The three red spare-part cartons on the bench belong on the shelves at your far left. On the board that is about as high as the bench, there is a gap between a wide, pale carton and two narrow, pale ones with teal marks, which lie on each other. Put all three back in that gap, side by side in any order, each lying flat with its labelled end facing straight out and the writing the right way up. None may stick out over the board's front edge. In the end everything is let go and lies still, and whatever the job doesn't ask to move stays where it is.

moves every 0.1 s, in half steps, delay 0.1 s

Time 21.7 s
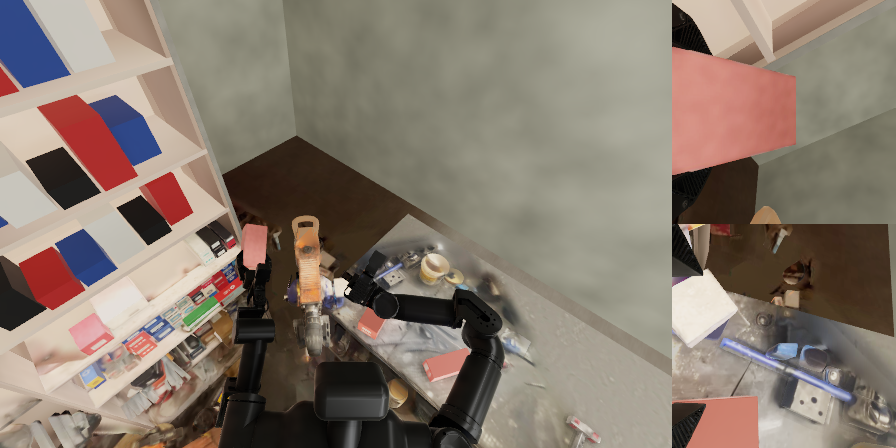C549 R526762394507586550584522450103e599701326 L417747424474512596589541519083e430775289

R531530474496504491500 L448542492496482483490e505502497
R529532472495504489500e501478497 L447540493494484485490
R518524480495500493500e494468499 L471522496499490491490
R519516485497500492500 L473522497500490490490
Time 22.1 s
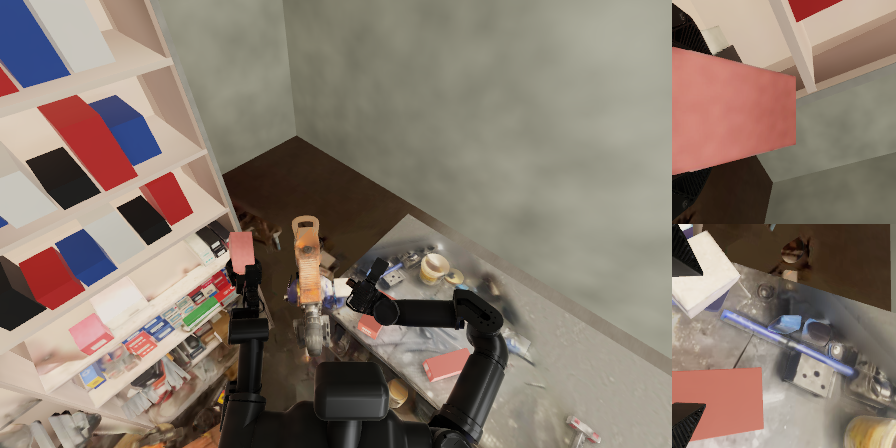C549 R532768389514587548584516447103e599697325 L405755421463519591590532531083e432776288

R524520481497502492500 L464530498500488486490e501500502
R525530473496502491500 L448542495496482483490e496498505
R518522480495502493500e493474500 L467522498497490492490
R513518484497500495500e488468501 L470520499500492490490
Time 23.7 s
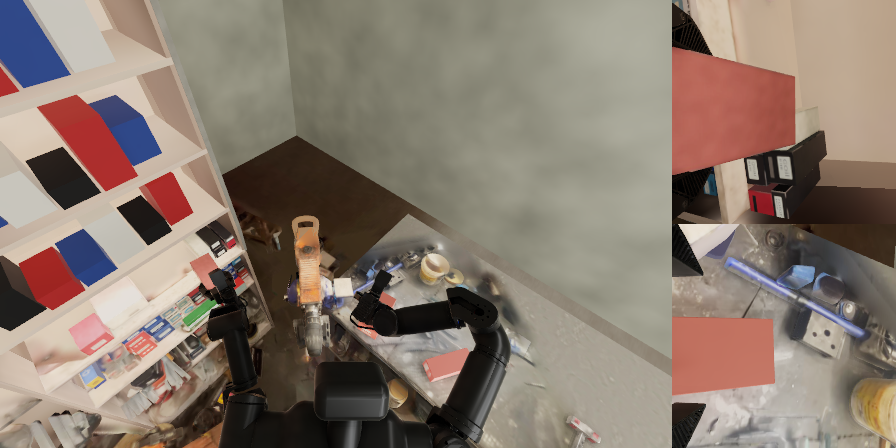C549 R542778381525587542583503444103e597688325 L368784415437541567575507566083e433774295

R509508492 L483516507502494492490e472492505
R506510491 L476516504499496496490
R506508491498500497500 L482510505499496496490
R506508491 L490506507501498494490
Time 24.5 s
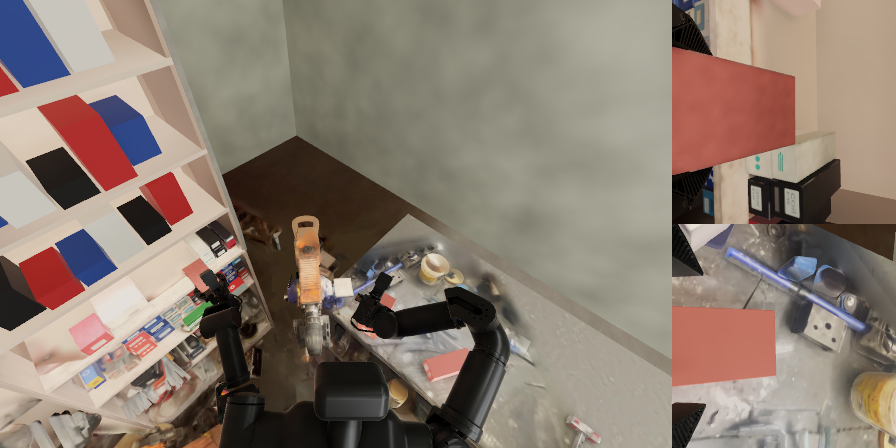C549 R544779380527586542583501444103e596688325 L360791414435547560569502573083e428772297

R504506495499502498500 L500500510
R504506495e492494503 L500502507501500497490
R503508493 L503500508e482494498
R502502496 L506496508e481496496
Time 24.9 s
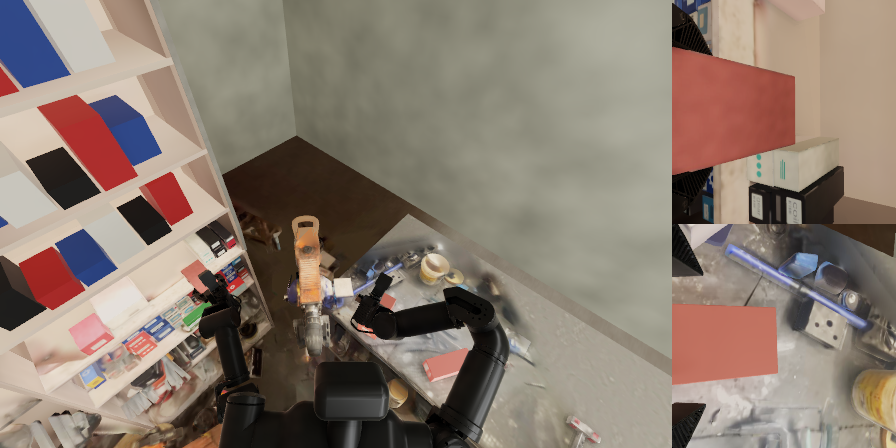C549 R544780379528587542582501443103e596687325 L358792414435548559567501574083e427771297

L504494509
L505498507
L507498507
L507496507
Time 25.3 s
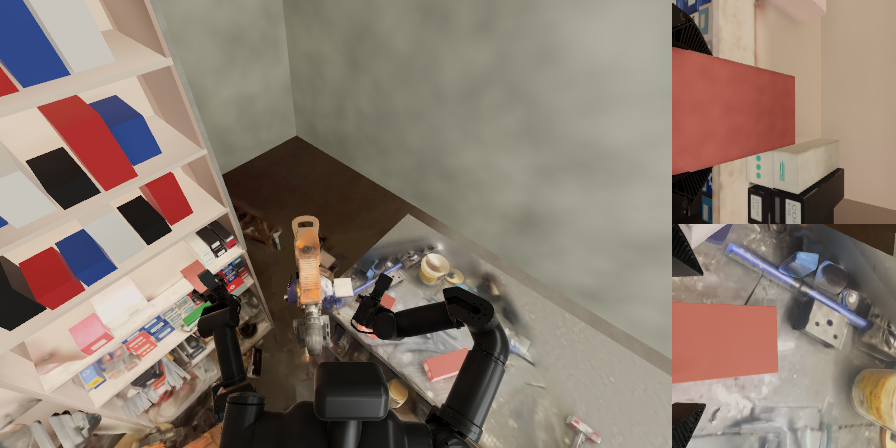C549 R544780379528586542582501443103e596687325 L358792414434548559567501574083e426771297

L506498505
L502496503
L502498503
L501498502
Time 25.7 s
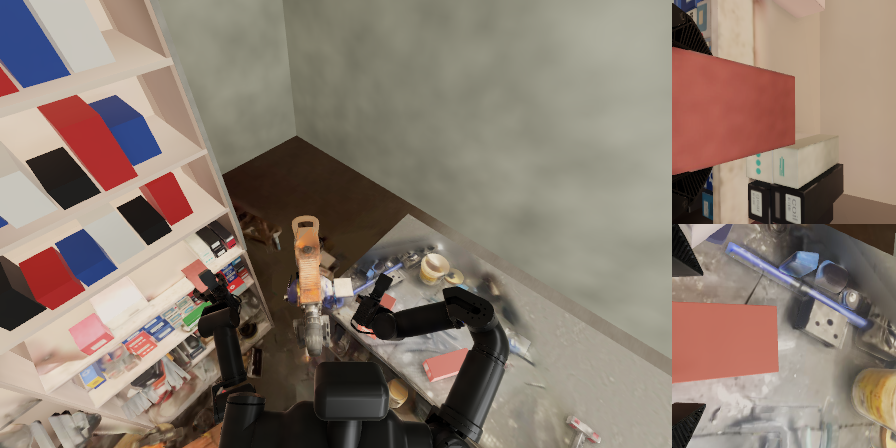C549 R544780379528586541582500443103e595687325 L359792415435547559568501574083e425770297

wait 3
R510522510499498498500 L480508521502498499490
R516544520 L460518540
R520544518 L460514537500496500490
R516538513 L457510537
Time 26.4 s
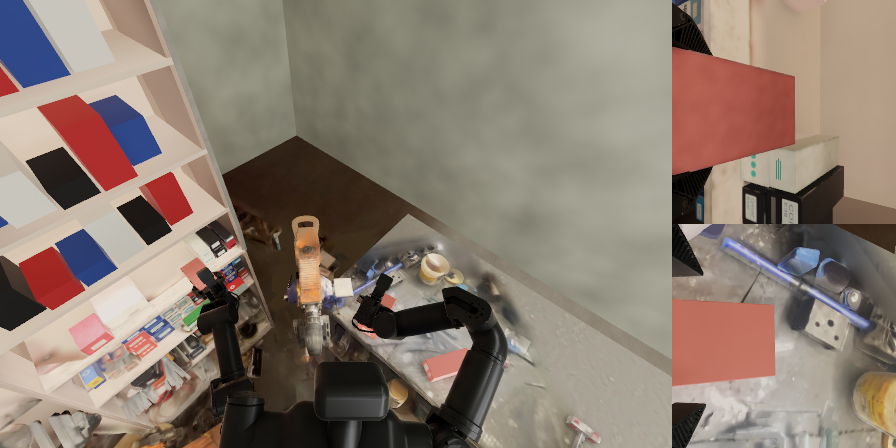C549 R546785381528586542583500444103e595689326 L354794419435547559567500574083e423768301

R514538517 L454512546
R514542517 L447516546
R515546519 L445514548
R516550520 L446516549
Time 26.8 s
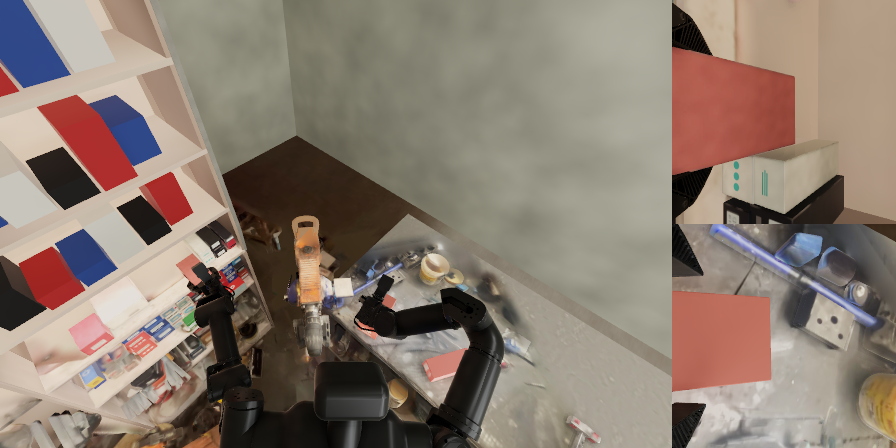C549 R548792385528586542583500444103e595693327 L345798427435547559567500574083e420761310

R515536514e507530500 L463508535
R511528509e507526500 L479504522
R510528510 L484508519
R506518508500500500460 L491510511500500500519
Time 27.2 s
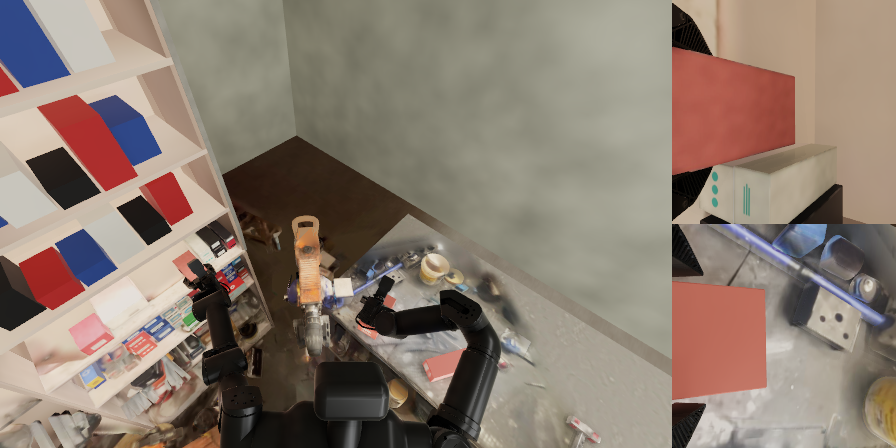C549 R551799387528586541583500444103e595698327 L338801433434547559567500575083e417751319

R504508502500500500460 L496500505500500500519
R501502502500498500460 L501500502498500501517
R501502502500500500460 L507516495496500498508
R501502502500500500460 L510526493
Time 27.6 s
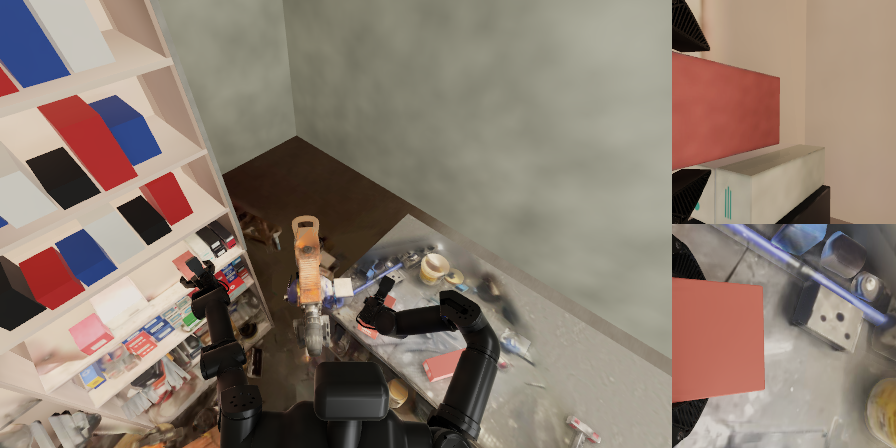C549 R551800388528586542583500444082e595699327 L336798435433545560566499575100e416748322

R503502501500500500460 L510526493
L508520494
L505512497
L503508498
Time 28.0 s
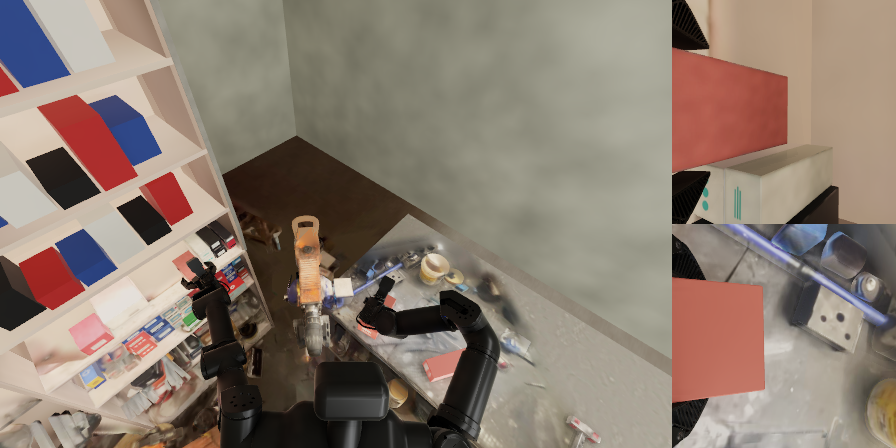C549 R551800388528586542583500444082e595699327 L337801435434546559566500575101e417748322

L502504499
L519502485
L534500469
R500470500 L540504463
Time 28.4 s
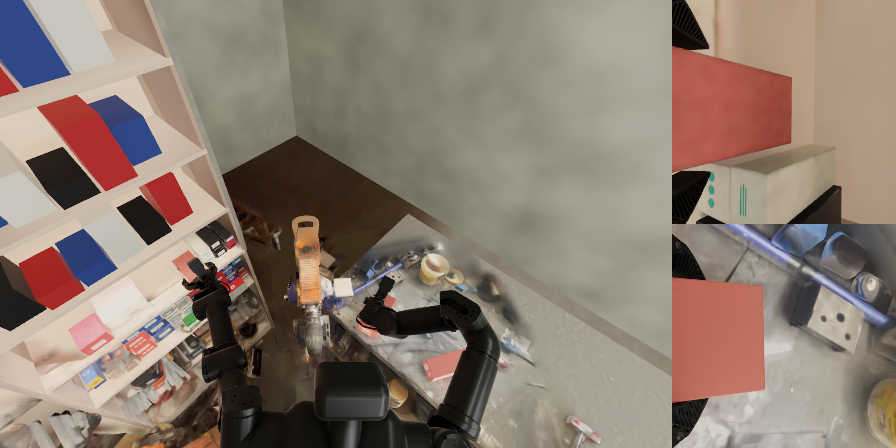C549 R551800388528586542583500444082e595699327 L340800433434547559566500575101e418751319

R500440500 L539508461
R496440505 L528506473
R485428517506498505490 L526504475
R486420512503498505490 L530502470
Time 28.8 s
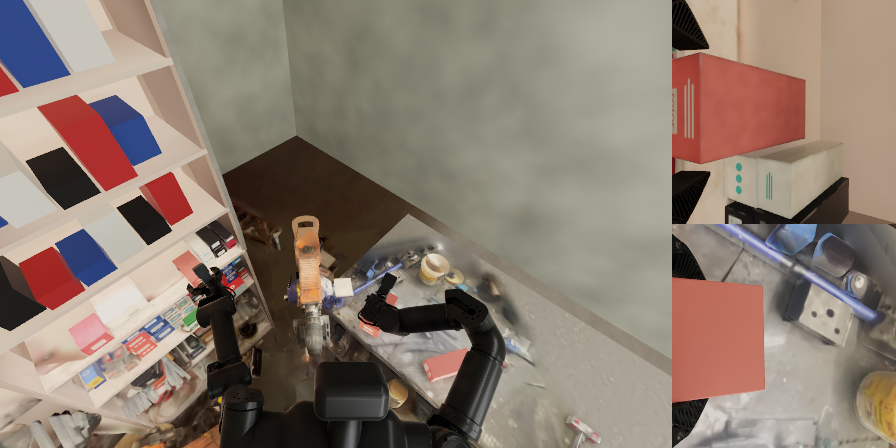C549 R552794387529587540583498444082e598695326 L346801427434547559566500575101e421761310

R487426514505498504490 L527502476
R476424522510494510490 L526504477
R472424519509490516490 L528500473
R473422524510492515490e532488476 L526500475
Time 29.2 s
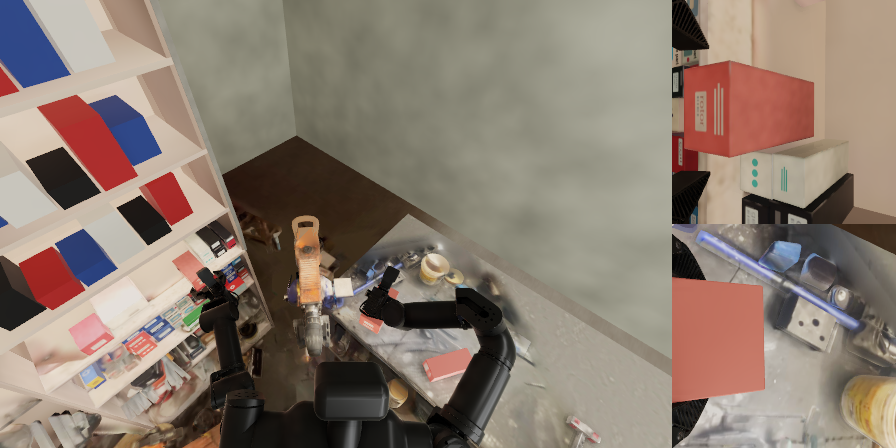C549 R550782388524588541584503446082e601690322 L352801422434547559566500575101e423766304

R471422528511492516490e532496476 L515504487500502500460
R461424527510488522490 L504502495500502500460
R462426526510490522490 L500498500500500500460
R464420529513490523490 L500498500500500500472
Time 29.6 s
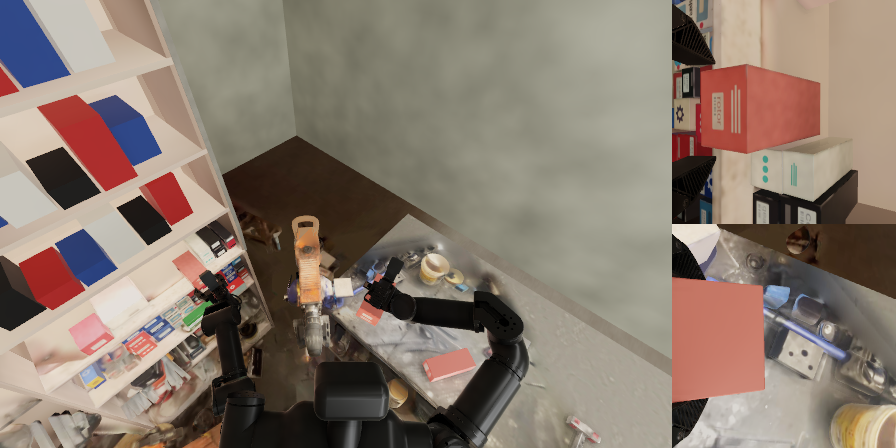C549 R545770392510588546586515452082e608688317 L354801420434547559567500574073e424769301

R463418531513488523490 L500496500500500500488
R467422530514490520490e524506481 L498496501500500500495e488496496
R463420531515490521490e520512484 L493498507e482492503
R456424528513488525490 L484498511
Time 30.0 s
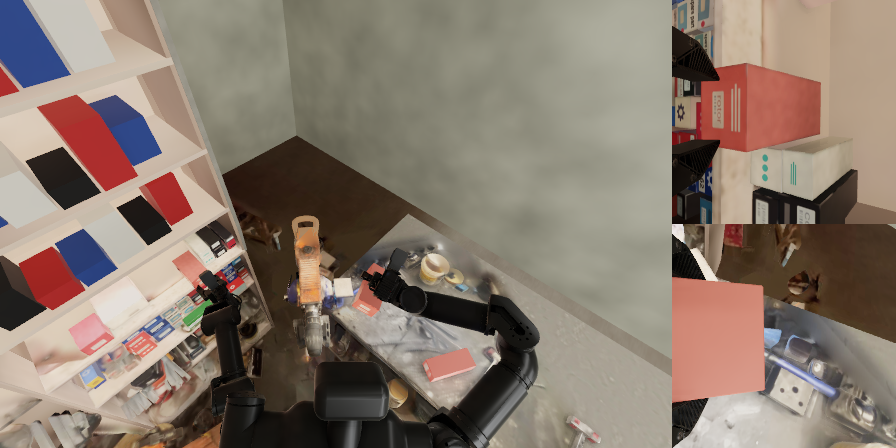C549 R539758396494585552587531460082e612688313 L354801420435547559567499574054e423768301

R459428526512490524490 L486498515
R458428527513490523490 L482494520
R451428527513488525490 L479496522
R455436524512490524490e504518499 L482496520
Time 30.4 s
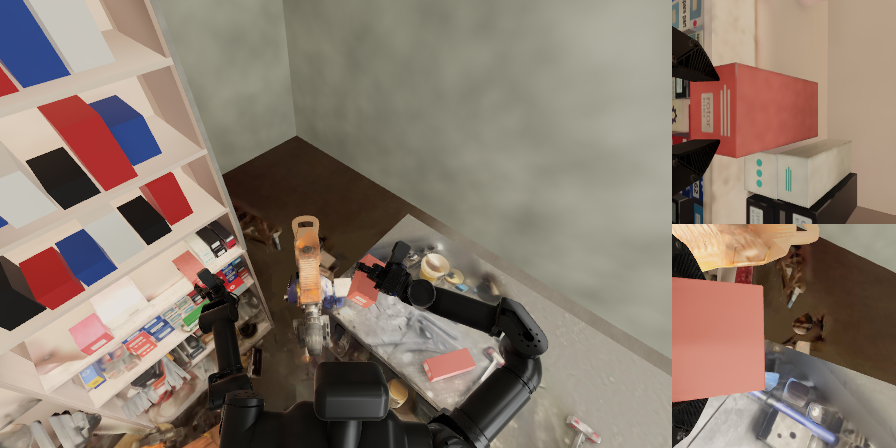C549 R531748400476580556583546469082e614689311 L351802422435547559567500574054e421766304

R454438525513490523490e502524503 L479494522
R443440523513488525490 L475492524
R449444518510490522490 L479492519
R446446518512488524490 L478490520
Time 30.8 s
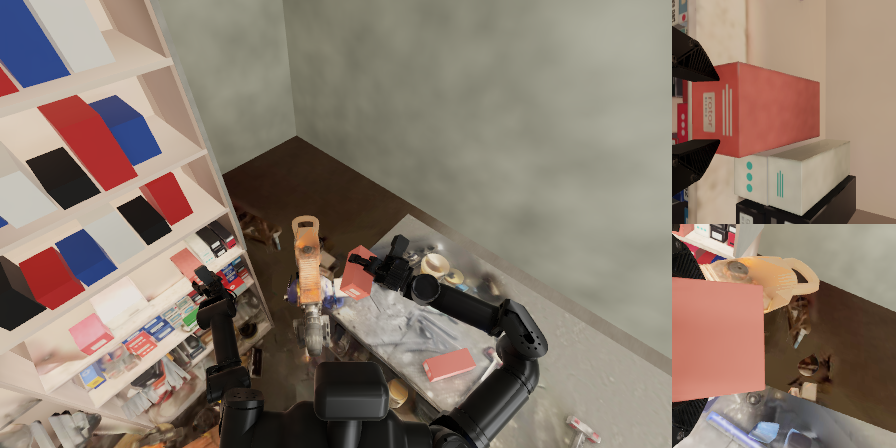C549 R522739404460571558577561479082e615693312 L347802426435548559567500574054e420762309

R436446520514486527490 L474492523
R445454516510490522490e490526514 L476490519
R441458514510490522490e486532519 L476488522
R431456516511488526490 L473490524
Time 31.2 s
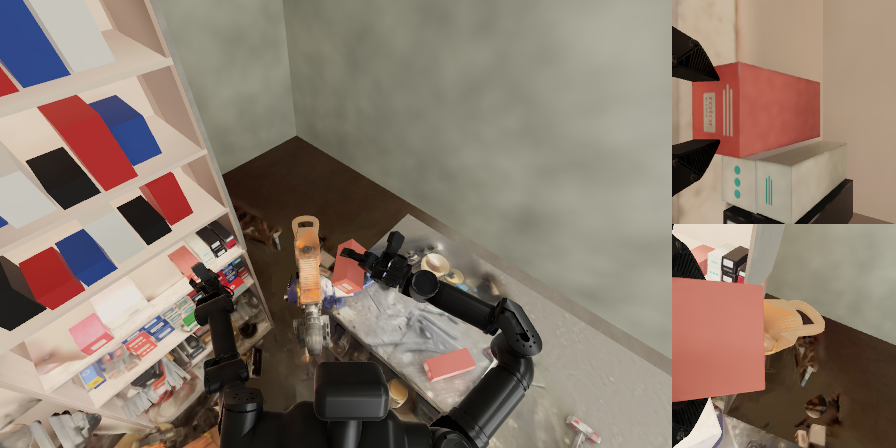C549 R511733407445560558568573488082e613696314 L343802430435548559567500574054e418757313

R442462511509490520490 L478488520
R443464513509490520490 L476488522
R433462515511488526490 L471488525
R448468509508492519490e481530518 L476488519
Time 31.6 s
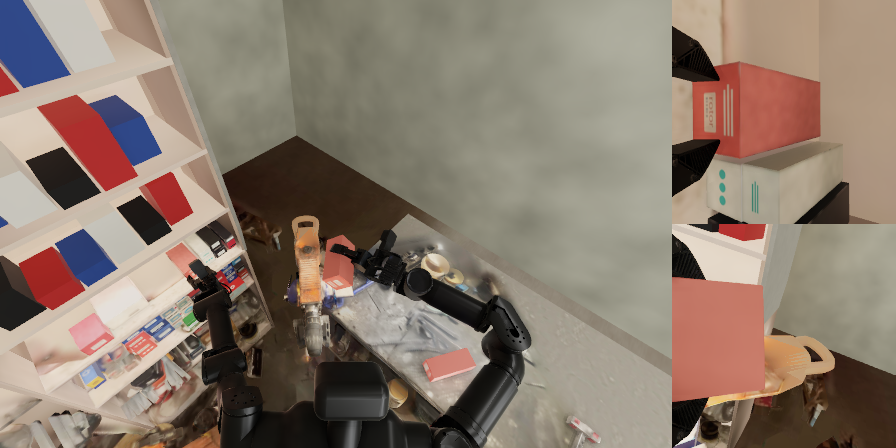C549 R500729410433548556556582497082e610700317 L339803434435548559567500574054e417752318

R453476506507494514490e481532515 L507470493
R445470509509492520490 L533456470
R446472506509492520490 L535470463
R451476507507492517490 L540486460502502499500
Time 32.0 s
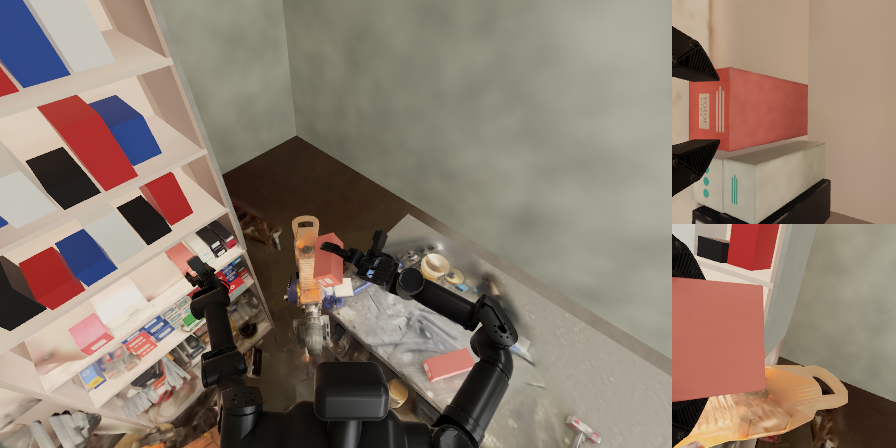C549 R491728411425538554547588503082e606706321 L341796432434547559567500575054e417754316

R450474508508492519490 L548476460502502496500
R451472507508492519490 L544472462504502495500
R452478504507494517490 L549474466508506487505
R451478507507494517490 L556474469511510480505
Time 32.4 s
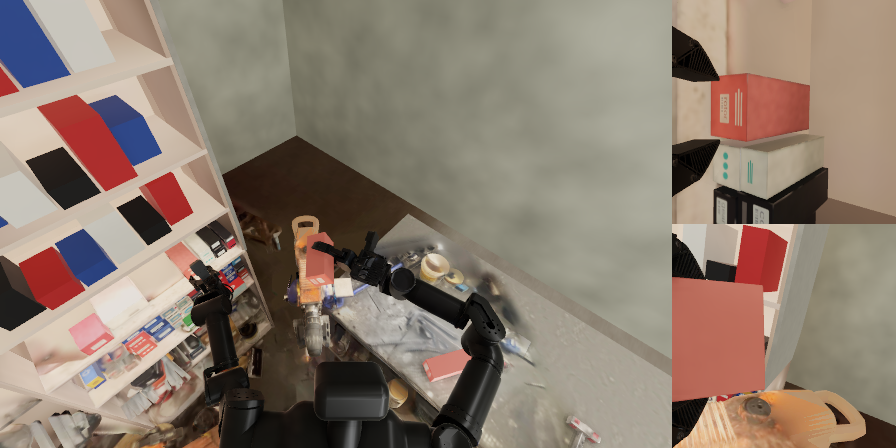C549 R482728412419528551537592508082e601710324 L350790425437548562568495573054e419763306

R455476505506494515490 L548474471510510483505
R456478504507494514490 L548474471512510482513e523526467
R455478505509494516490e467524513 L556474471514510478512e526526467
R460480501505494514490 L548478479514508481509
